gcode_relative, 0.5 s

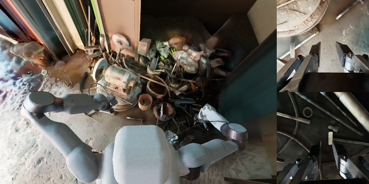R 339 -534 48, 0 1 -100, -50 -87 -1, 22. L 389 190 269, 11 -13 -99, -76 -65 0, 29. Camera 10 18 1503, 39 -3 -92, -3 -100 2

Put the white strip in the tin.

T1 G91 G1 X-2.6 Y-8.6 Z-11.7 A-0.1 B0.0 C0.1 S22.0
T2 G91 G1 X0.0 Y0.0 Z0.0 A0.0 B0.0 C0.0 S30.1
